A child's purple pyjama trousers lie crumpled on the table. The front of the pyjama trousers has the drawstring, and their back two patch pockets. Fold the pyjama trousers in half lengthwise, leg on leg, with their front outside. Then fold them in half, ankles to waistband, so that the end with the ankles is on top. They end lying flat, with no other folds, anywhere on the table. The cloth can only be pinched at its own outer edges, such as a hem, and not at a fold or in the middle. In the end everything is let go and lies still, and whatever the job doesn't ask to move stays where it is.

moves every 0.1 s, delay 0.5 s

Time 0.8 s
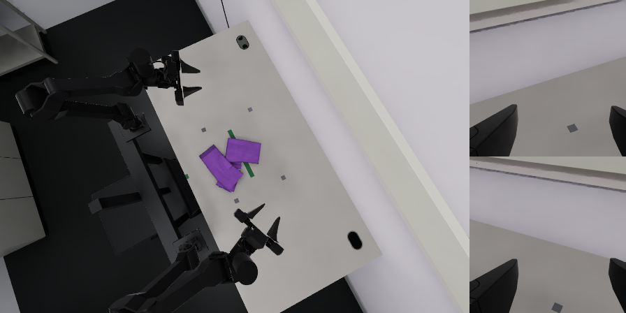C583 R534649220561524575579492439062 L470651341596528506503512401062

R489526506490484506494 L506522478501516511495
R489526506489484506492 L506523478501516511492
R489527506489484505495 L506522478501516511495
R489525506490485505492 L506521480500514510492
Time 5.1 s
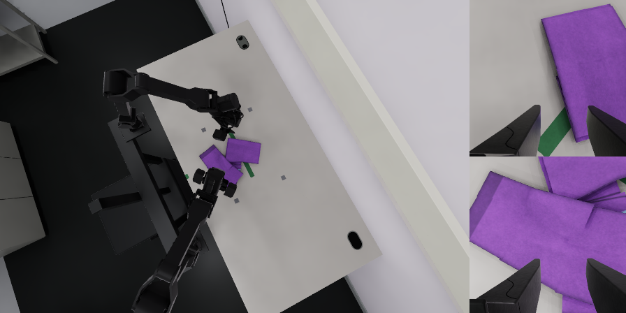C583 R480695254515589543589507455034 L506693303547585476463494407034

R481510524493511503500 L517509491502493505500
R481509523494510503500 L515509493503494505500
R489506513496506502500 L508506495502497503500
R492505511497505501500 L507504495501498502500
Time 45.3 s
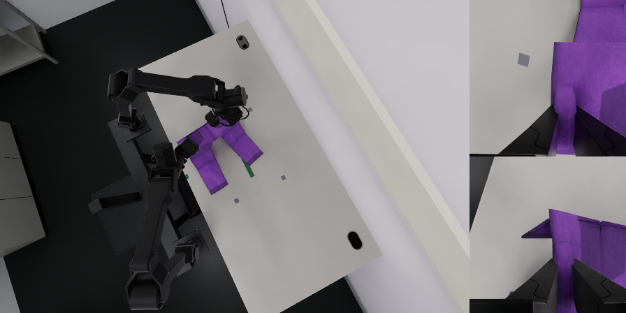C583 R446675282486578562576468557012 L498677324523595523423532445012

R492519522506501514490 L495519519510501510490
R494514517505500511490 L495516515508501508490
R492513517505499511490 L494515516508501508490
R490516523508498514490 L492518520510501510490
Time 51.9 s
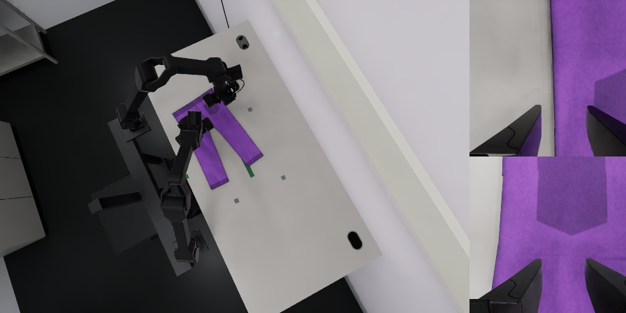C583 R453709308476589538582498557032 L486710351500600494417497444033

R536497492501499498500 L500498500502500501500
R534496493501499498500 L500498500503500501500
R536497492501500498500 L501498500503500501500
R536498491501500498500 L500497500502500502500
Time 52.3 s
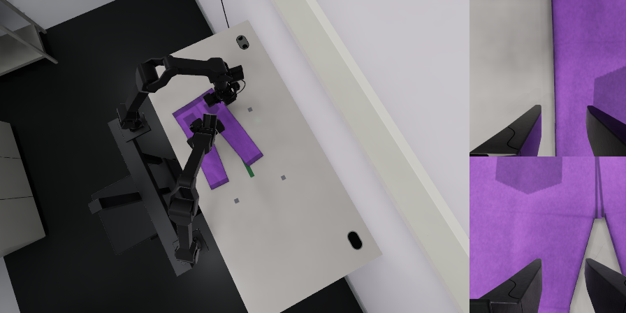C583 R468708305477589540582495557032 L486709350498600496417496444033

R536497492502500498500 L500497501
R536497493 L500498500502500501500
R537497493501500498500 L499499500502500502500
R535497492502499498500 L500498499502500502500
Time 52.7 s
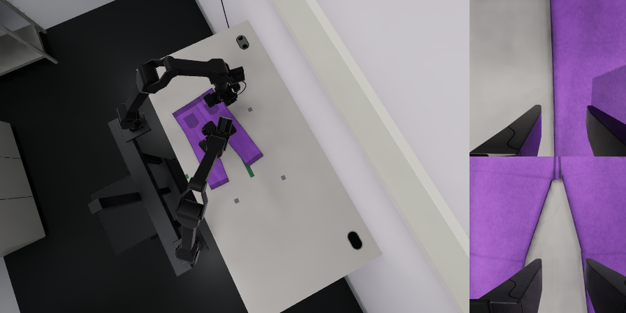C583 R482707303479588542581492558032 L486708350496600500417497444033

R535498492502499498500 L500497501
R536497492 L500497500502499501500
R533498492501500498500 L500498501
R521498495 L500499500501500501500
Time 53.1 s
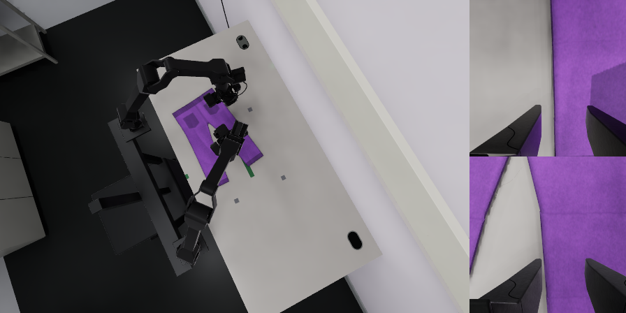C583 R497706300481588543581489557032 L486707351495600502417497444033

R517498497 L500499500
R516498497500499499500 L499499500502500501500
R517498496
R514499497 L500499501
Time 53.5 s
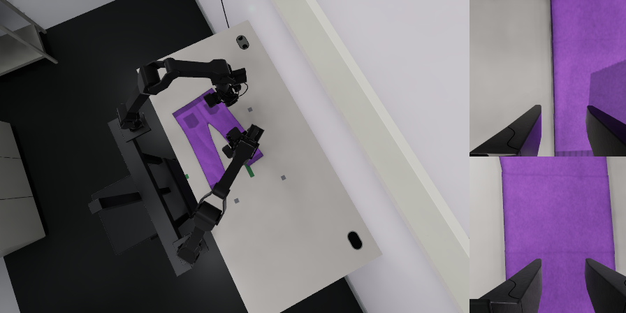C583 R511705296483587545580486558032 L486706350493600505418497443033

R510499498
R508499499501500499500
R508499498 L499499500
R506499499 L500499500501500501500
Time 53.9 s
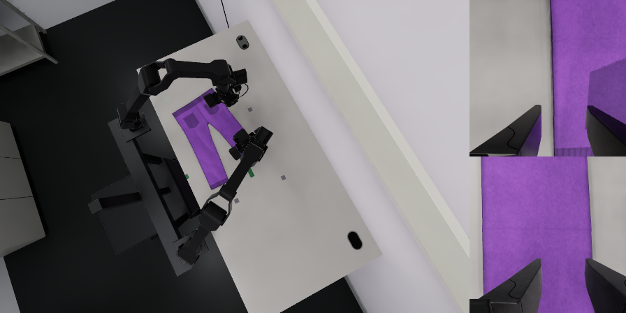C583 R517704295484587546580484558032 L486706350491599506417496444033

R506500499
R505500498
R507499498
R503500499
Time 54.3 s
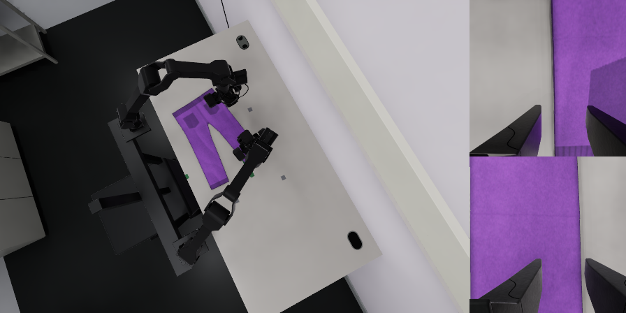C583 R521704295484587546580484558032 L486706350492599506417497444033

hold
hold
hold
hold
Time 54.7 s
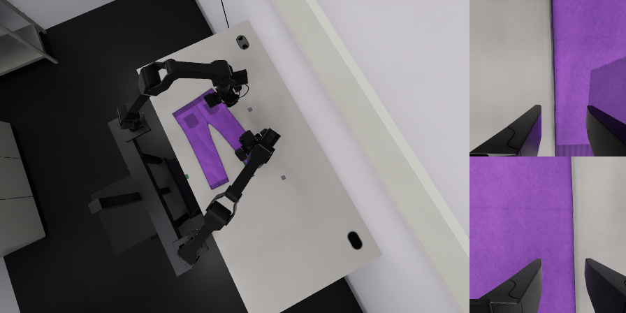C583 R523704294484587546580484558032 L486705350491599507417496444033

hold
R500498500
hold
hold
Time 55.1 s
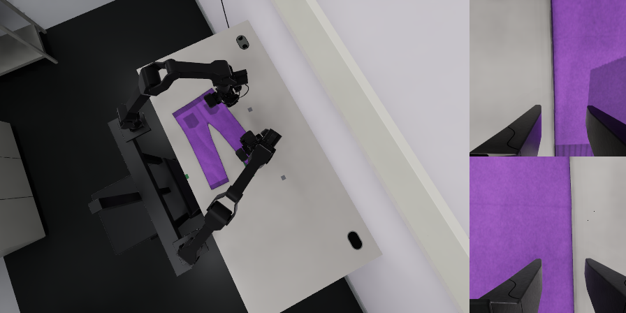C583 R523704294484587546580484558032 L486705350491599507417496444033

hold
R502509508503499499500 L499511500500498500500
R503516515504499499500 L499517501
R504519516504499499500 L498519501500497500500
R503515512503500500500 L499515500
R502512508 L499513500
R502510505502500500500 L500511500
R501509504 L499510500500499500500
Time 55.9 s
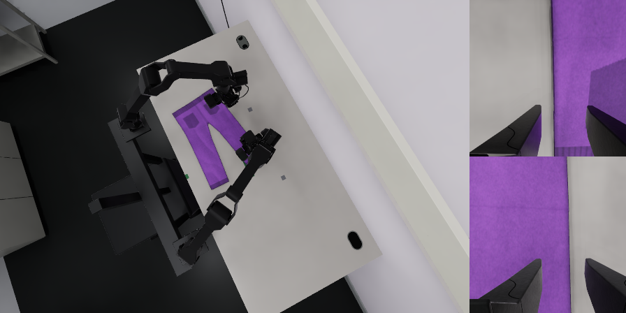C583 R524707297485586549579481558032 L486709350491599507418497442033

R500508502 L500507499
R500506501 L500506500
R501505500 L500505500
R501506500 L500505499
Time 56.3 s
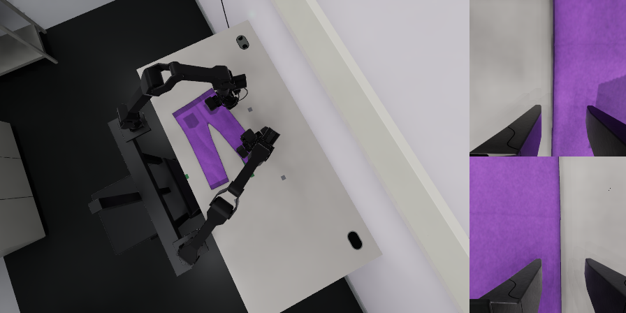C583 R524712300484584551579479558032 L485715351491599507419496441033

R501507499 L500506499
R500506499500500500482 L500504499500500500494
R500504499500500500482 L500502500500500500494
R500503499500500500474 L500499500500500500469
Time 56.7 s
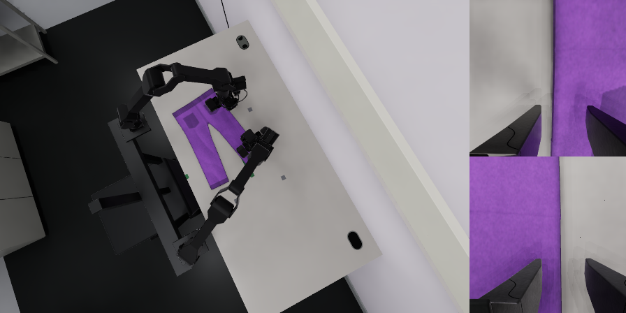C583 R524715301484584552579479558032 L485717351491599507420497440033

R499502500500500500483 L501499500500500500472
R501501500500500500489 L500501500499500500484
R500500500500500500489 L501500499500500500488
R500500499499500500489 L500501499500500500488
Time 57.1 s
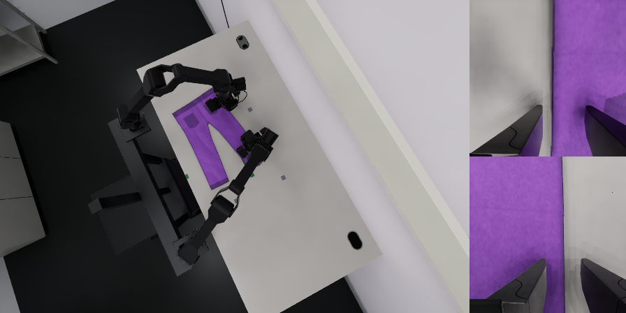C583 R524717301484584552579479558016 L485718350490599507420496440028

L499500500500500500488
hold
hold
hold
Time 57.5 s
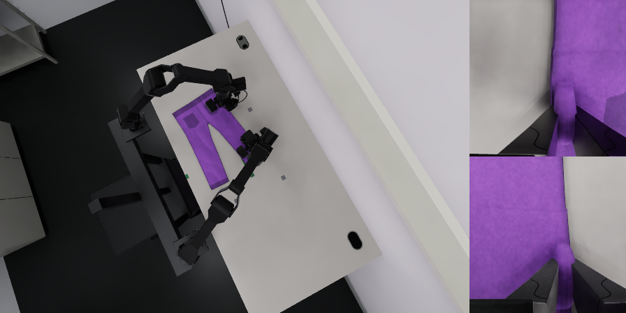C583 R524717301484584552578478558012 L485718351491599507420497440012

hold
hold
hold
hold
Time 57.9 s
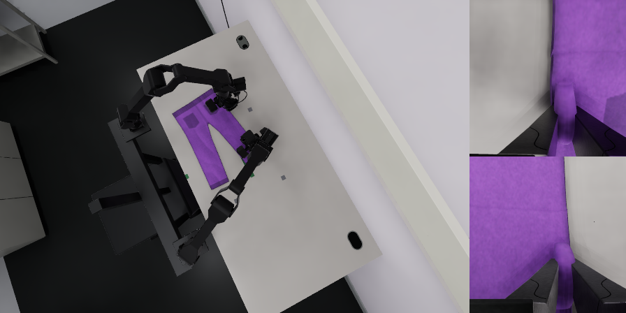C583 R524717301484584552579479558012 L485718351491599507420497440012

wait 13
R493493496503501496490 L499486500504500495490
R486485492506503492490 L499470500508500490490
R481477489508503489490 L496462497510500487490
R479473487508503489490 L493461495510500486490
R476472484507503489490 L487464491509500487490
R475474482507503489490 L485464489509500487490
R472475481507503489490 L482467487510500487490
R470476480507503489490 L479469485510500487490
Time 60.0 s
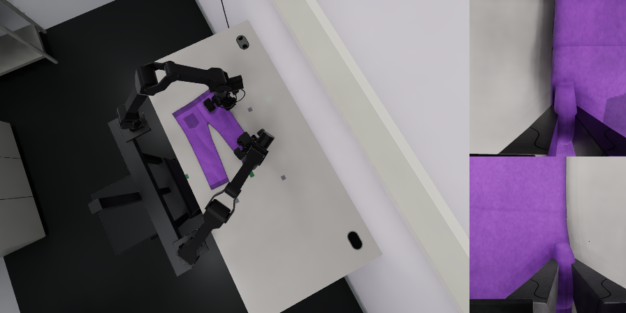C583 R519711297495581558577466554012 L484707350504598517420513441012

R471479480506504490490 L478474484509500488490
R472482482506503491490 L478479484508500489490
R478487485505502493490 L482485488506500491490
R478489485504502493490 L481488487506499491490
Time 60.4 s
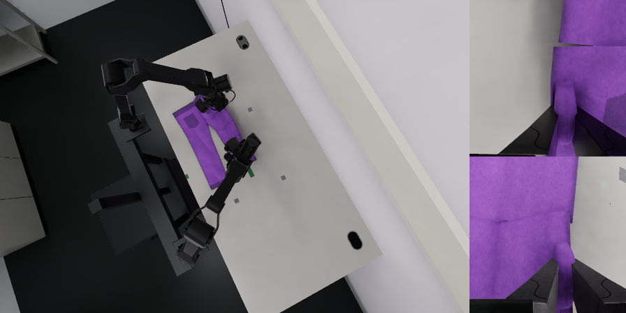C583 R510701291507575565573451548012 L479695346519594528423533444012

R475490482504502493490 L479488484507500491490
R474491483504502493490 L479490485507500492490
R474493482504502493490 L479493484506500491490
R472495481505503492490 L476497482506499490490
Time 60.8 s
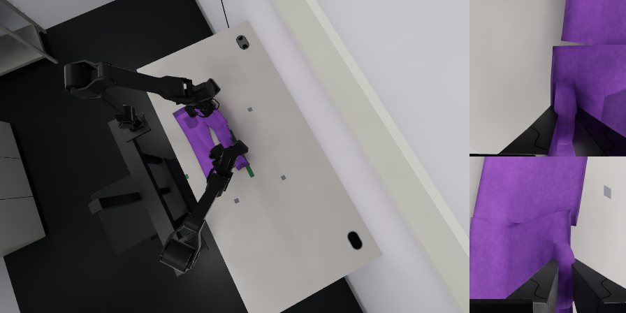C583 R498693283520568571567438541012 L470685339535585539430551450012

R473498482504502493490 L477500483506500491490
R478500485504502493490 L477505483507500491490
R480503486505503492490 L475511482507500490490
R483505488504503492490 L478512485506500491490
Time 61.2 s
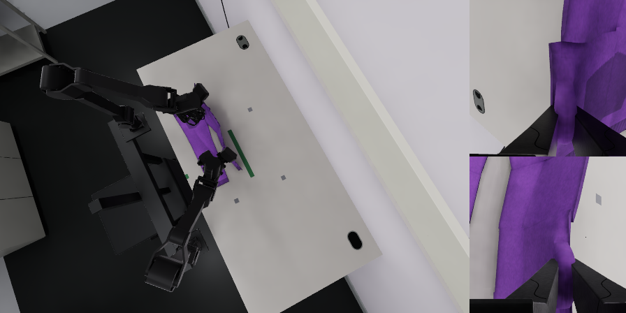C583 R489689277527562574562430536012 L462682334543577546436562455012

R485509489504502492490 L481515487506499491490
R484515489504501492490 L481520486507500490490
R486512491504501493490 L483518488506500492490
R488514491503501494490 L485519489505500493490
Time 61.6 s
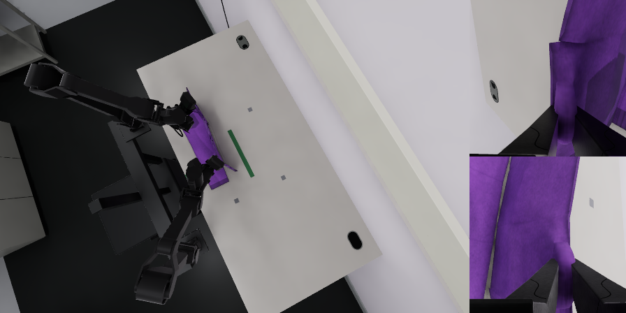C583 R479689270536554576554421530012 L452684326553566553445574463012

R487517490503500495490 L484524487505500493490
R489513493502500496490 L487520490503500495490
R491515494 L489522493
R490519494 L489529493
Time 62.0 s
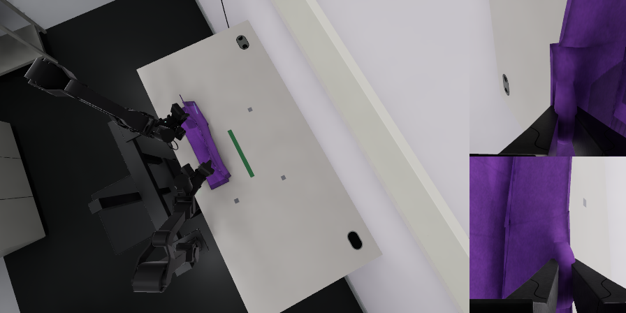C583 R472694266542545579546414525012 L445690321561554558455584470012

R492515494 L492521494
R497505498501500500521 L498507497500500499521
R501500500501500500521 L501500500501500500521
R500500500500500500517 L501500500500500500517
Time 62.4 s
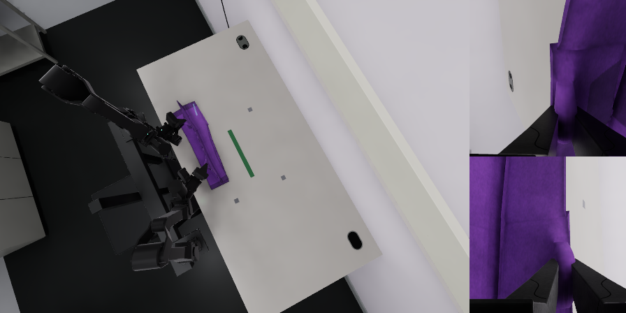C583 R468700263545541579540411523012 L440698318563547561460588474012

hold
hold
hold
hold
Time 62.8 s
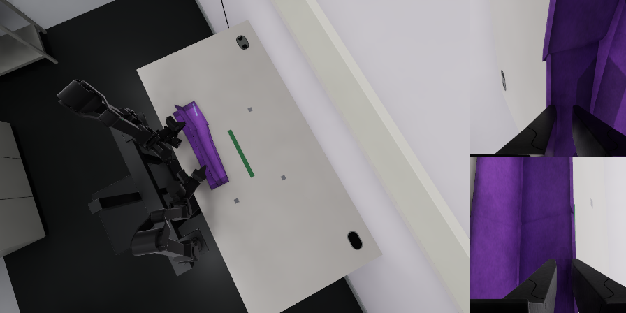C583 R466703262545540580541411522028 L438704317564547561461588474029

R491502495498500504500 L491502493498500503500
R481504490497500508500 L482504487495500506500
R475499488495500512500 L477499484492500511500
R477494489493500514500 L479494486491499512500
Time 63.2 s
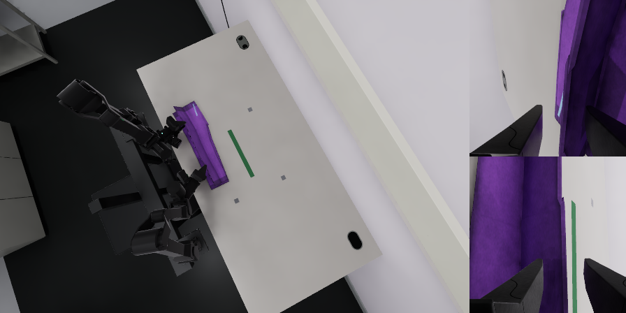C583 R466703262545541580540411523031 L438704317564546561461588474031

R485494492494500510500 L486494490494500510500
R487482493494500511500 L487482493493500511500
R485467494494500515500 L488468490489500513500
R490478494495500511500 L490477493493500510500
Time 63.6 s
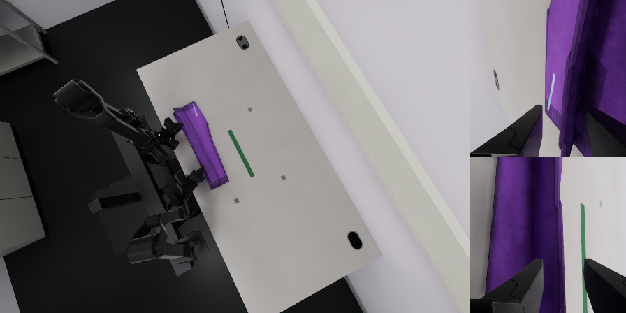C583 R460703259541547578548416525031 L432704313560555558455583468031

R496494497498500504500 L496493498498500504500
hold
hold
hold
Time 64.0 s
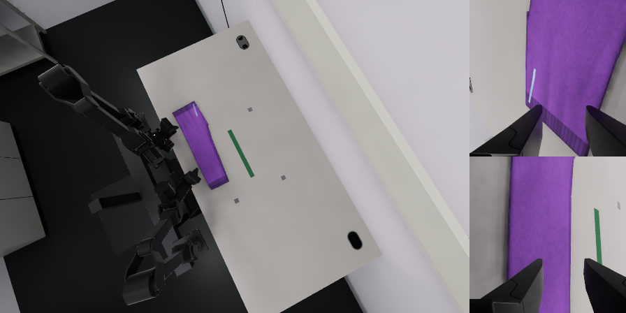C583 R454696255531563572564431533031 L426696308547572551440569459031

hold
hold
hold
R512496491499505502500 L506501492497496499500
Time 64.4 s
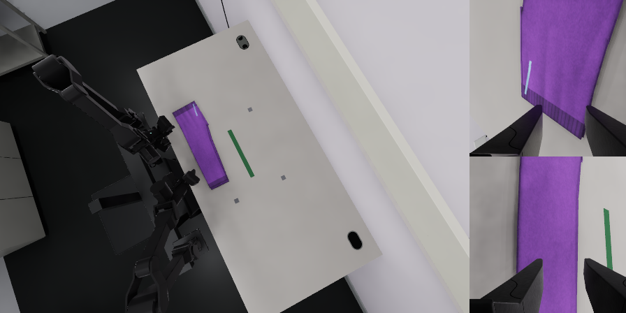C583 R453694255529563572565432534031 L426695308546573550440567457031

R523493481499510505500 L512502483494491500500
R528492476499512506500 L515501479493489500500
R527492476499511506500 L515502478493489500500
R527491476500511506500 L515502479493490500500
R527491476500511506500 L515502479492489500500
R527492477500511506500 L515502479492489500500
R526491477499511506500 L515502479493489500500
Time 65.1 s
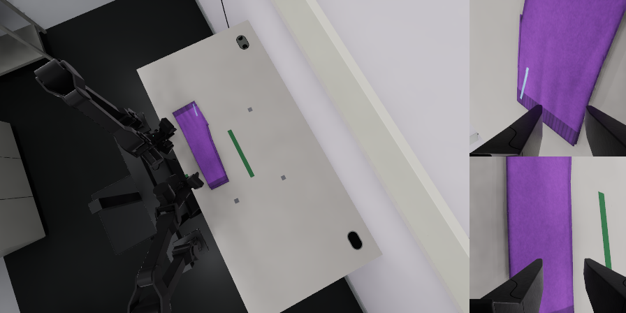C583 R460692250534565568572435527031 L430695302542576549445565448031

R526491477499511506500 L515502479493489500500
R527491477500511506500 L515502479493489500500
R527491477500511506500 L515502479493489500500
R526491477499511506500 L515502479493489500500
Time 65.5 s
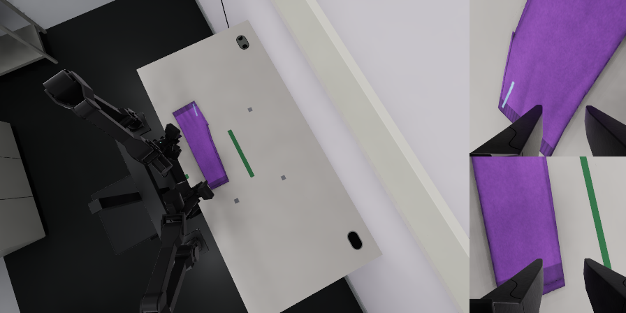C583 R471688240539568562580442515031 L436696294535581547454559434031

R527490477499511506500 L515502479492489500500
R526491477500511506500 L515502479493490500500
R526491477500511506500 L515503479493490500500
R526491477500511506500 L515502479493489500500
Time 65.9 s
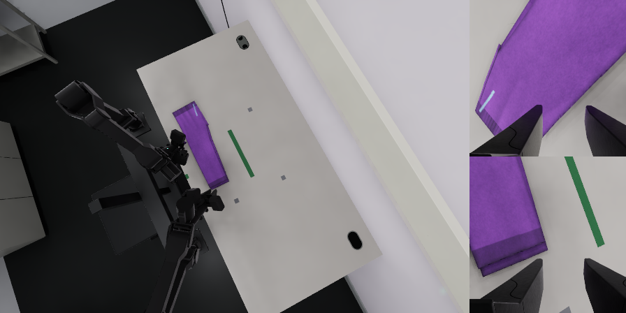C583 R482685231542572555586449501031 L442697285528585545465553423031

R527490477500511506500 L515502479492489500500
R527490477500511505500 L515502479493489500500
R526491477499511506500 L515503479493489500500
R526491477499511506500 L515502478493489500500
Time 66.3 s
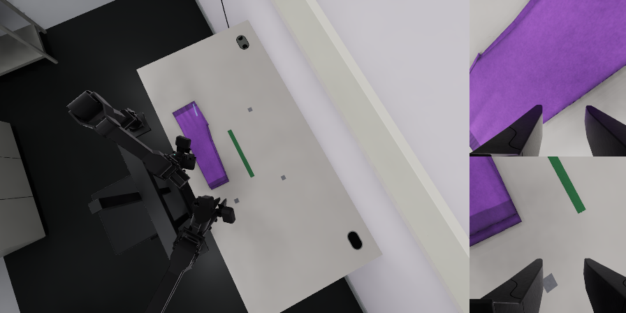C583 R494680220544577546589457486031 L449699276521589539479543413031

R527491477499511506500 L515502479493489500500
R527492477500511506500 L515502479493489500500
R527491477500511506500 L515503478492490500500
R526491477500511506500 L515502479492490500500
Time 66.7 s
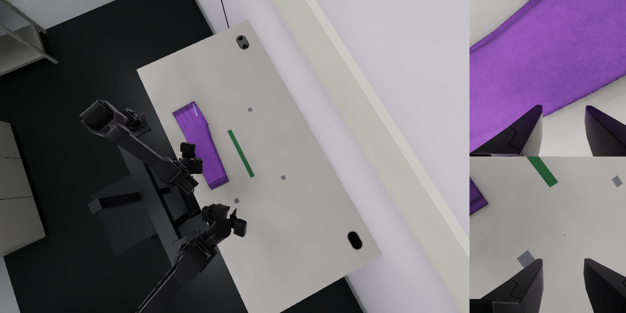C583 R504677212545580539589464473031 L454699268516593534491536407032

R526491477499511506500 L515502479493489500500
R527491477499511506500 L515501479493489500500
R527491477499511506500 L515502479493489500500
R515495487500506503500 L516502478492489501500
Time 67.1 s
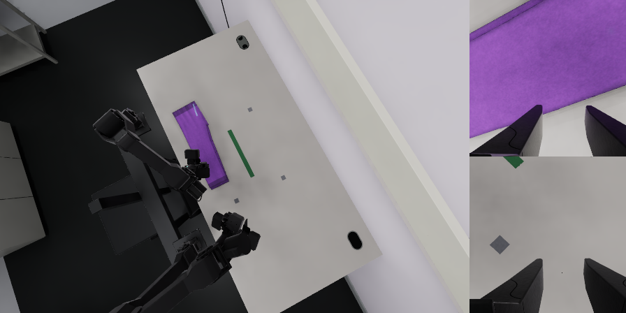C583 R515674203543584532586471459031 L460700260512595527505527404032

R504499496 L516502477492489501500
L515501480493490500500
L508501489497494500500
L506501491498495500500
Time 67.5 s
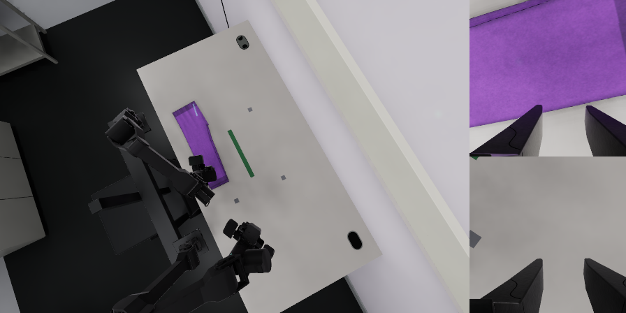C583 R526670193540589523581478445031 L467702250508598518522516404032

L507502491497495500500
L507502490496495500500
L506500492497496500500
L505500494498497500500
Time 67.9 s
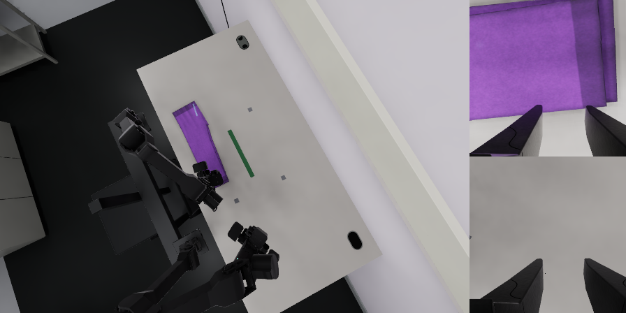C583 R526670193540589523580478445031 L472703243506599512533509406032

L504500495498497500500
L503501496
L503500495498498500500
L503500495498497500500
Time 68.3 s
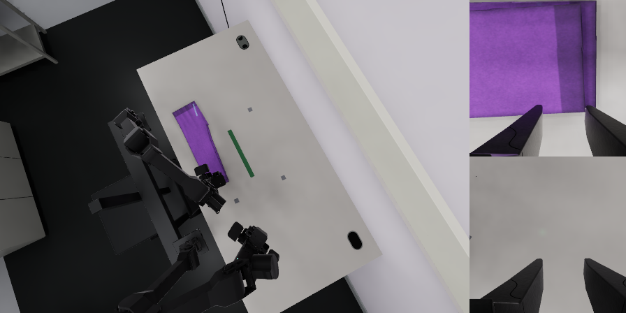C583 R526670193540589523581478445031 L474703240506599509538506408032

L503500496
L502500498
hold
hold
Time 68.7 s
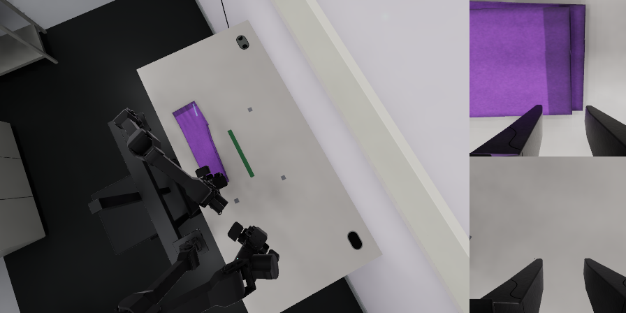C583 R526670193540589523581478445031 L475703238505600507541504409032

hold
L503512500500499500507
L505520501500498500507
L504523501500498501505
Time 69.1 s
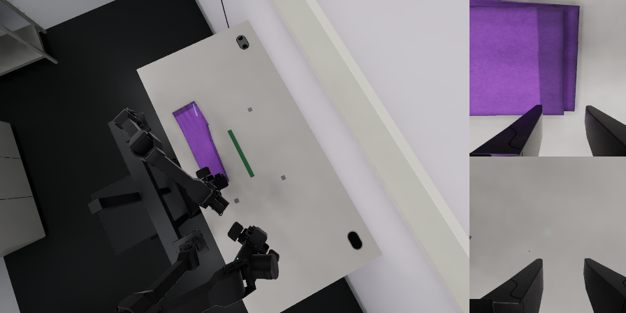C583 R526670193540589523581478445031 L476703237505600506543503410032

L504517501
L502510500
L502508501
L501509500
L501509500
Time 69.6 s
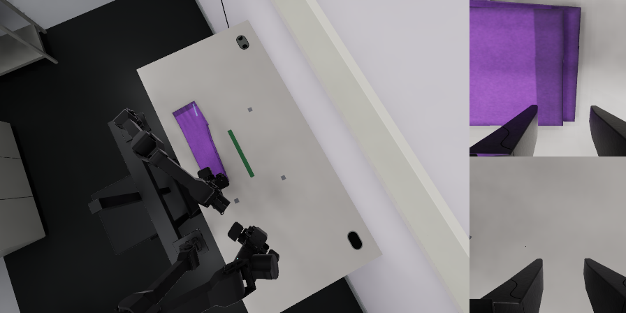C583 R526670193540589523581478445031 L477710238505600506545503411038

L501507500
L500504501
L500505501
L500506501
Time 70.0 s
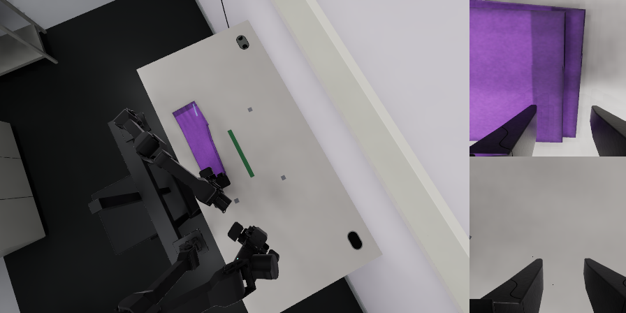C583 R526670193540589523581478445031 L478713237505600506545503411039

L500507500
L499506501
L500503501500499500495
L500501501500499500495
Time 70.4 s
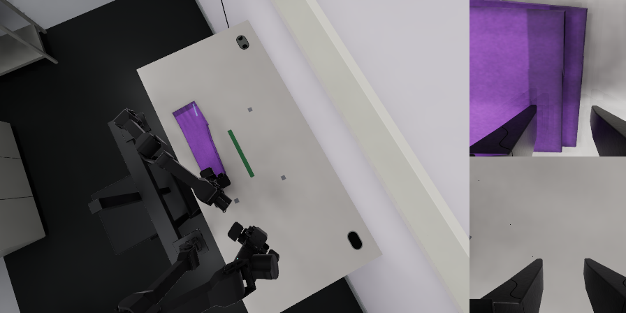C583 R526670193540589523581478445031 L478716237505600506545503411039

hold
hold
hold
hold
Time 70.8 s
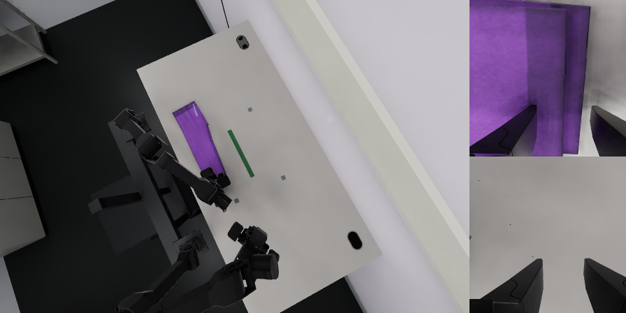C583 R526670193540589523581478445031 L478717238505600506545503411038

L500501501500500500465
L500500500500500499465
L500501500501500500478
L499502501501500501488
L500500499500500500488
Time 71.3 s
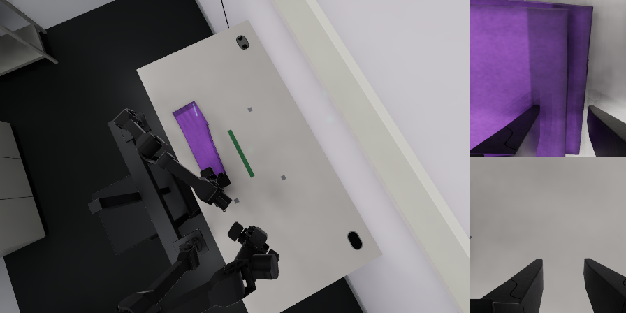C583 R526670193540589523581478445031 L478717238504600506546503411035

L500501501500500500488
hold
hold
hold
